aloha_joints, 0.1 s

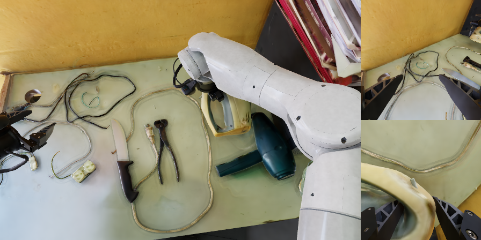R joints 2 -77 -25 -63 3 16 68, 543 -87 87, 19 -17 -97, 81 59 5, 53. L joints 122 -58 -135 -115 -17 36 -53, 360 409 150, 78 -30 -55, -37 -93 -3, 82. Camera 112 -20 799, 40 4 -91, 9 -100 0
[2.122, -1.007, -2.364, -1.998, -0.294, 0.624, -0.933, 1.00, 0.043, -1.348, -0.432, -1.095, 0.054, 0.276, 1.187, 0.65]

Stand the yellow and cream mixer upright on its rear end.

[2.122, -1.007, -2.364, -1.998, -0.294, 0.624, -0.933, 1.00, 0.052, -1.345, -0.430, -1.100, 0.054, 0.283, 1.189, 0.16]
